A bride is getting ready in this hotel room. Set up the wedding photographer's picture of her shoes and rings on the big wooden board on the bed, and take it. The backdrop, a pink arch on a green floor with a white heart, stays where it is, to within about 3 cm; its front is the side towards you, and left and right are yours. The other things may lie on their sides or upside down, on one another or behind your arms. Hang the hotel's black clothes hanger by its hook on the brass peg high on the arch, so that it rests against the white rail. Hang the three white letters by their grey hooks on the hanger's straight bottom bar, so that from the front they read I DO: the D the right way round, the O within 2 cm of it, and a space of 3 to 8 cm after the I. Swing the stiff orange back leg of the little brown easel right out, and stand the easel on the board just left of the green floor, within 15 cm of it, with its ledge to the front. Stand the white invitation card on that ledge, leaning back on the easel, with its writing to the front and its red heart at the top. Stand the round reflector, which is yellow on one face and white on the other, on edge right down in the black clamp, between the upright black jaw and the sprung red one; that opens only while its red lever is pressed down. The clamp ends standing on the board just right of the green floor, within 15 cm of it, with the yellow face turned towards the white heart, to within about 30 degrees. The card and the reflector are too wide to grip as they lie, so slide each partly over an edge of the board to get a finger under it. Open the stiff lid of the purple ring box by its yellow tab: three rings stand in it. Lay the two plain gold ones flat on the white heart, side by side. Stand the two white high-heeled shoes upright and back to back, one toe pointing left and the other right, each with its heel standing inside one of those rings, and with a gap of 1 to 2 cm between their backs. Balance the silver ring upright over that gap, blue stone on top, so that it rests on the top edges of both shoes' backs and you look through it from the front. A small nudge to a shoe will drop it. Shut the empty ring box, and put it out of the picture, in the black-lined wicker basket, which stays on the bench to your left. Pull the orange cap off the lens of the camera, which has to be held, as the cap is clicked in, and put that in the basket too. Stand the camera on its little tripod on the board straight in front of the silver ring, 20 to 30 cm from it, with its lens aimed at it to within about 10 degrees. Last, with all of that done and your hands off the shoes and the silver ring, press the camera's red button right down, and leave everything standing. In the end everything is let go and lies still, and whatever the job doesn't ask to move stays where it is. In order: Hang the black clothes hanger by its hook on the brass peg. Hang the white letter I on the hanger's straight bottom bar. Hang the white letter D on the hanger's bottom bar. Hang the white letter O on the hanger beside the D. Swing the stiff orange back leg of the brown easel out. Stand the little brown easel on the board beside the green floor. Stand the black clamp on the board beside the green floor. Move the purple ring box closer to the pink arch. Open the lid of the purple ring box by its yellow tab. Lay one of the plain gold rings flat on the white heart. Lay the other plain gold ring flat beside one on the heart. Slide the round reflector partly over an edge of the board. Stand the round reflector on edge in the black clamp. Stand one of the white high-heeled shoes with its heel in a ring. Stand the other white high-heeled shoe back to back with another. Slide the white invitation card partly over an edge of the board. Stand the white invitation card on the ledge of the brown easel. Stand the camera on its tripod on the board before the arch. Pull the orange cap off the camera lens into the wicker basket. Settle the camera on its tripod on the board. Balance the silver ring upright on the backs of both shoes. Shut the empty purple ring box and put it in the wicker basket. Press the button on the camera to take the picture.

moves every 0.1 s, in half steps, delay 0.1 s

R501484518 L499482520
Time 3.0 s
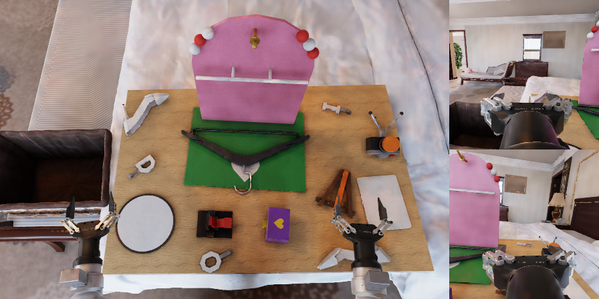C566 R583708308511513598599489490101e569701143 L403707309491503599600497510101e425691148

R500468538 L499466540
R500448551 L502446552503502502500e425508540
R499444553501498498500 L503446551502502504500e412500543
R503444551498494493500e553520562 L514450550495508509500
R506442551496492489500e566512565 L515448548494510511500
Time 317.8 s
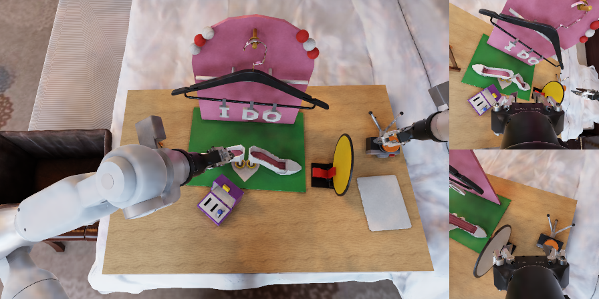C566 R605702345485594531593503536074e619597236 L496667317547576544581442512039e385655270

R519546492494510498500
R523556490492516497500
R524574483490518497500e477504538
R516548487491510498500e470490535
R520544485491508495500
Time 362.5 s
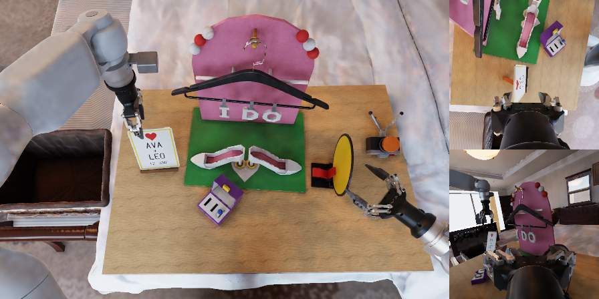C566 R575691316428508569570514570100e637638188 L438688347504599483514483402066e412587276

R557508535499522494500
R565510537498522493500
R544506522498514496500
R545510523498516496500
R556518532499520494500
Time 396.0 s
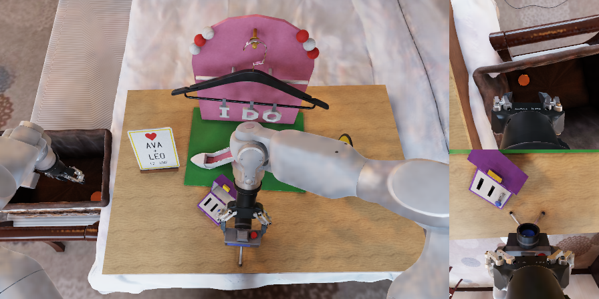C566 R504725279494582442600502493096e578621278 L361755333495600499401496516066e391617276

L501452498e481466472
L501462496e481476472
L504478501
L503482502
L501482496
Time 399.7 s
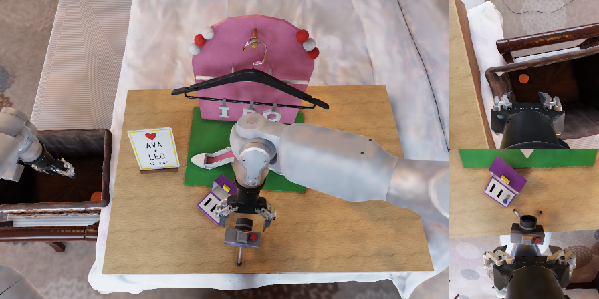C566 R505709282494589456600503493100e583607273 L361739333496600498401496515066e388606270

hold
hold
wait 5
R500506497507502498500
R500512497514504496500
R502516494519504495500
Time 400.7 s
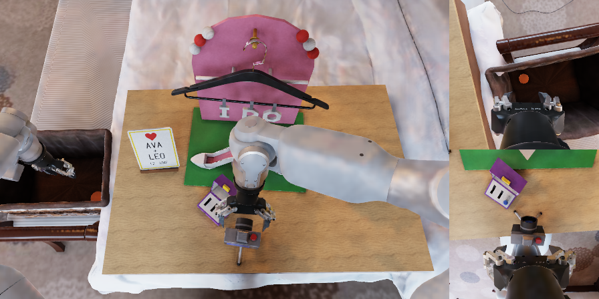C566 R504710282495591459600502492100e583605272 L361739333496600498401496515066e388606270

R502518494524506496500
R503518490525506494500e496456482
R503520490525504494500e488454483
R506522492519502495500
R503526490514502496500
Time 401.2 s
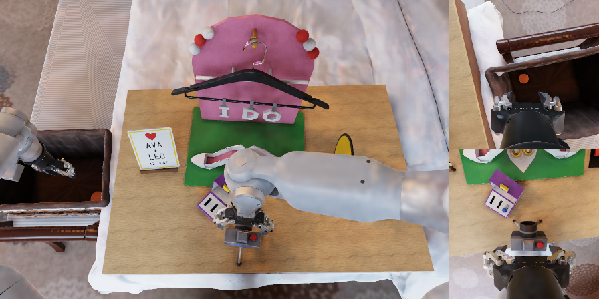C566 R504715281497598480599501487100e582597269 L361739333496600498401496515066e388606270

R503530492505502497500
R502528491
R501522498e483492502
R498516499e482486501
R502514501
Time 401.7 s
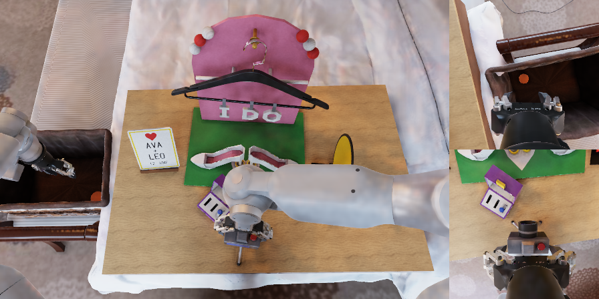C566 R504721280498599483599500486100e580597270 L361739333496600498401496515066e388606270

R502514501
R502514501
R500514500
R500516500e486492502
R500512500e484488500
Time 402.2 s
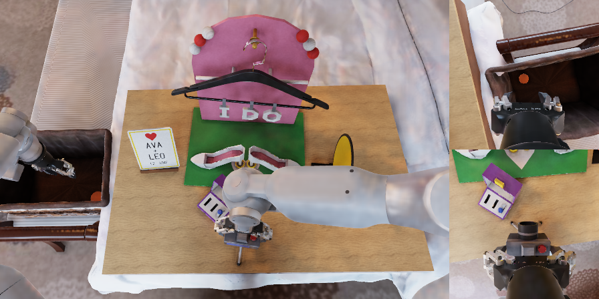C566 R504724279498599483599500486100e578597270 L361739333496600498401496515066e388606270

R503504502501500498483
R502500501502500501483
R500500500502500501487
R499500502500500500488
R499500502500500500488
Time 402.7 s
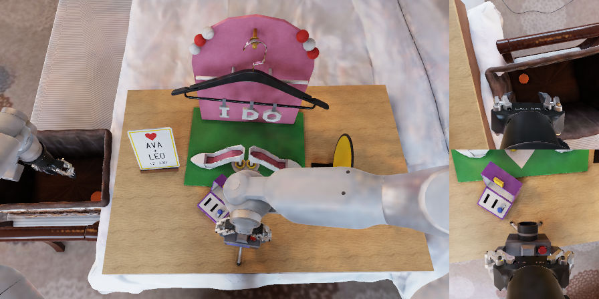C566 R504725279498599484599500486096e576596270 L361739333496600498401496515066e388606270

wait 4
R500498500
R500496500
R500496500500498500490
R500496497500494500490
R501496493500490500490
R499496489500488500490
R497498490500492500490e490486497
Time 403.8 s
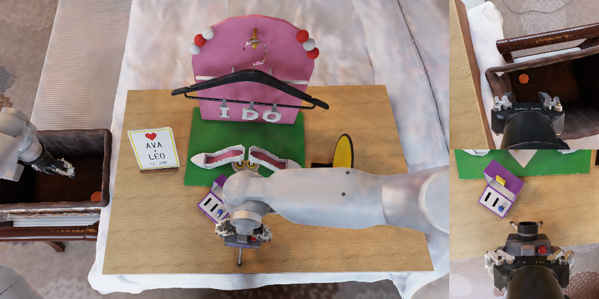C566 R504725279499599484600500490096e576595270 L361739333496600498401496515066e388606270

R498500493500494500490e487486497
R504502495
R502504497
hold
hold
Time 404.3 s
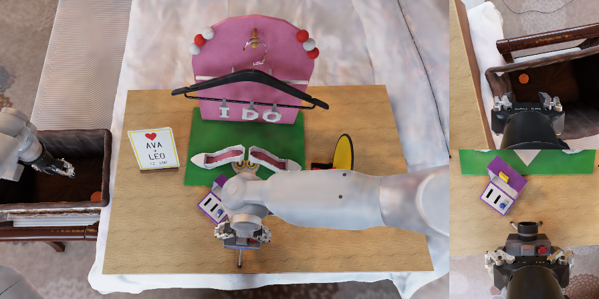C566 R504725278499599484600500494096e574594270 L361739333496600498401496515066e388606270

R501500498500500500514
R501500498500500500506
hold
hold
hold
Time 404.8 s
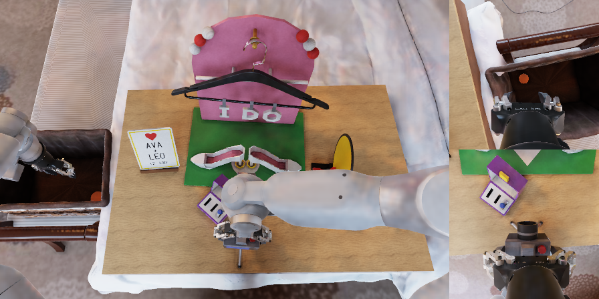C566 R504725277499599484600500494100e575594270 L361739333496600498401496515066e388606270

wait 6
R500492500
R500486503
R499476504
R498472506
R497468508
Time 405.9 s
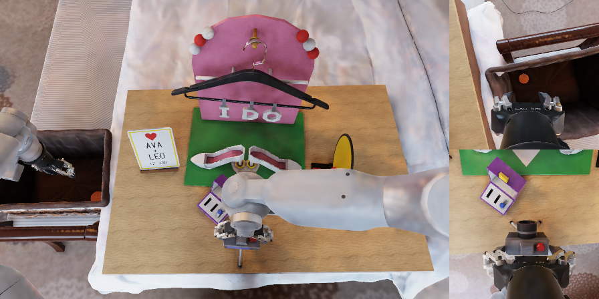C566 R505722277499599483600500494100e575592269 L361739333496600498401496515066e388606270

R499466507
R500458510
R498450512
R496450512
R496454512
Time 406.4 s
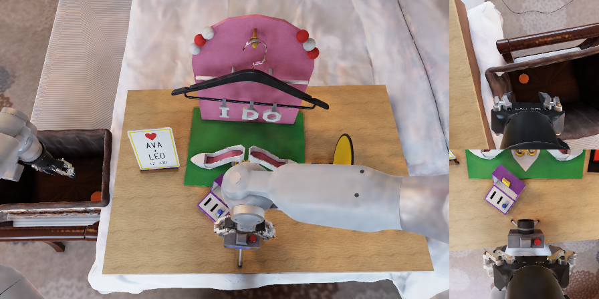C566 R505712278499599483600500494100e577587265 L361739333496600498401496515066e388606270

R497474510
R497490508
hold
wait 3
R518482512500506500500 L525490494500492500500
R537468524501512498500 L551482487500486500500
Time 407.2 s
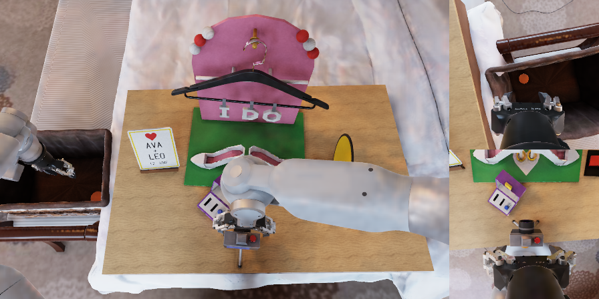C566 R505707280499599483600500493100e579585262 L362739332495600498401496514066e388606269

R549462534501514498500 L571476485501486498500
R551464533500514497500 L574478484501486498500
R551466533501516498500 L572478483500486500500
R552468534501514498500 L571480482500488500478
R557470535501514498500 L571480482498488499478
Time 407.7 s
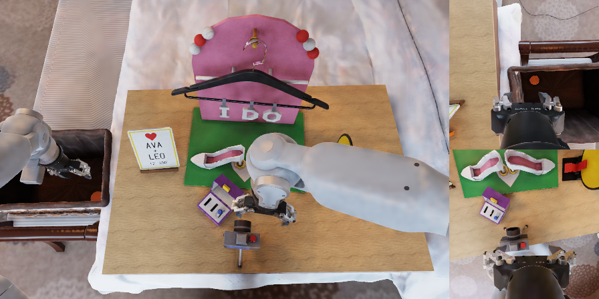C566 R517699287499599484598498482100e587582256 L378734328496600499400496499063e389597265

R555472536501516498500 L571480482498486499485e530460501
R537482524500510500500 L547486489500492500500e524470501
R539486525500510500500 L544488486500494503500
R550484530500512497500e511490480 L555488482500488503500
R560480537500516497500e512488479 L572482483500488500500
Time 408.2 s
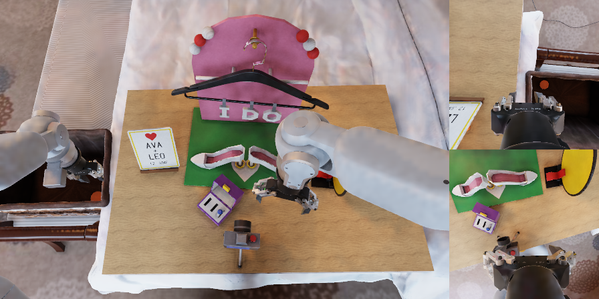C566 R529693294498599484596497472100e593582251 L393730325496600498401496488045e394590264

R540484527501510498500 L546488488500492500500e502488491
R540490527501512498500 L546490488500492500500e496494489
R552490531501514498500 L564490487501488498500
R563488537500516500500 L575486486500490500500
R541492525500510500500 L550488489
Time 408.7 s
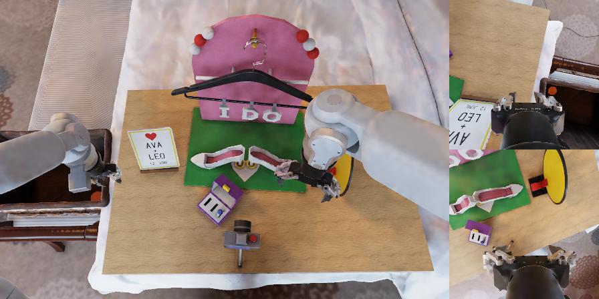C566 R542690301498599484592495461100e596581247 L408727321497600498403496477045e398585263

R540498524500510497500e497492495 L549490490500494500500e495500493
R547502527500514497500e497494498 L560490489500488500500e492500494
R557500535500516497500 L580488487501488498500
R537500524500510500500 L553492491500494500500
R531504519500510500500 L551492487500494500500e506496502
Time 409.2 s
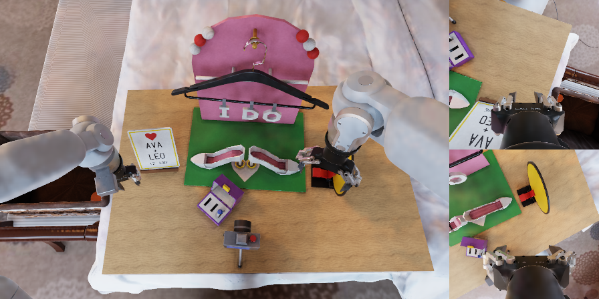C566 R553689308498599484587494452100e598581246 L422725317497600497405496468045e401582264

R532506518500510497500 L560494486502488501500e508498503
R538508520500512497500e496498502 L576492481501488498500
R526506513500508500500 L551494487500494500500
R511502506 L550496486499494502500
L561498484500488500500
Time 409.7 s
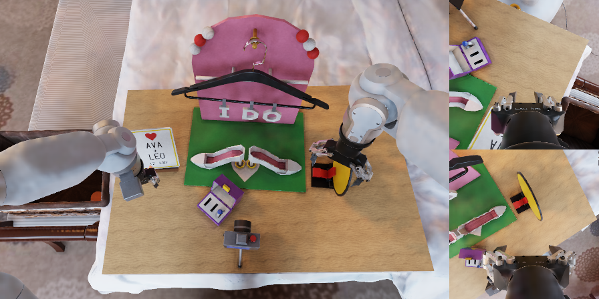C566 R560690312498599484583493445100e598581246 L436723314497600497409497459045e405580265

L573496482500490500500
L548498485499494502500
Re489490501 L551498487500494500500
Re487490500 L561500484500488500500e520504516
L573498482498488499500e525504520
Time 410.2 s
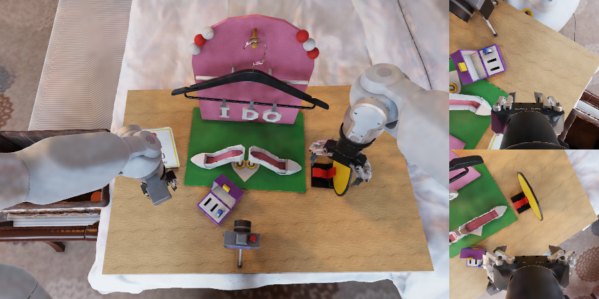C566 R560690312497599484583494445100e598581246 L451723311498600498414497450045e412579269

L551500487498492499500
L548500487500492500500
L561502482499488502500
L573502479499488502500
L551502487500492500500
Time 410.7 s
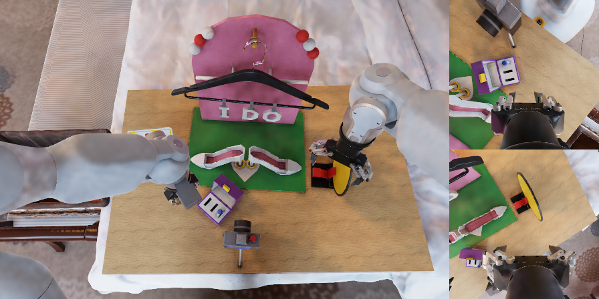C566 R560690312497599484583494445100e597580246 L466723307498600497420497440045e419580273

L548504487500492500500e516512518
L554506487500488500500e519516521
L556506484500490500500
L544504489500492500500
L529502495
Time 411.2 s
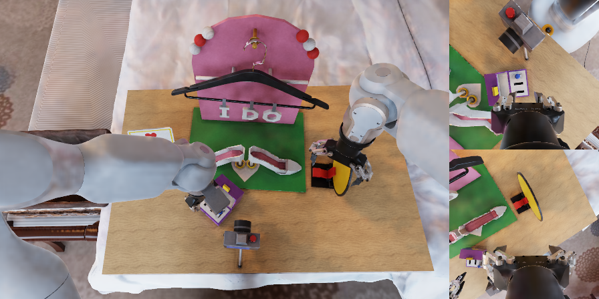C566 R560690312497599484583494445100e597580246 L479724303498600497426497433045e425582277

L524502499500496500500
L524502499500494500500e501514511
L524502499501496498500e498516512
L520502498501496498500
Re492494501 L518500496
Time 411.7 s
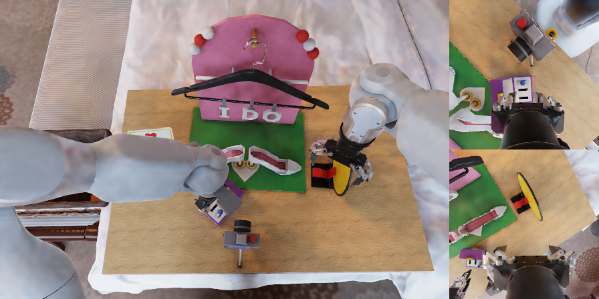C566 R560690312497599484583494445100e597580246 L484724302499600497429497430045e427584280

Re492494501 L518502496500496500500
L518502496
L517502498500498500500e497516510
L510500500e494514508
L506500499
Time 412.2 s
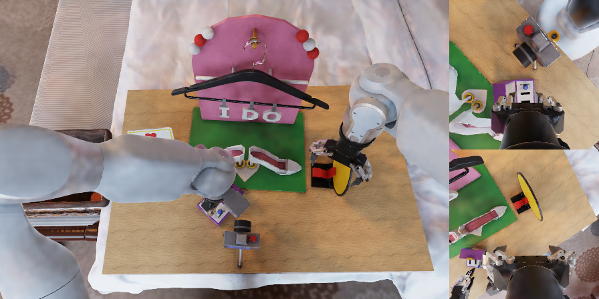C566 R560690312497599484583494445100e596579246 L488725301499600497431497428045e429586281

hold
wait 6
L500522500500496500500
L501546498500494500500
L499536494
L495530496497498500500
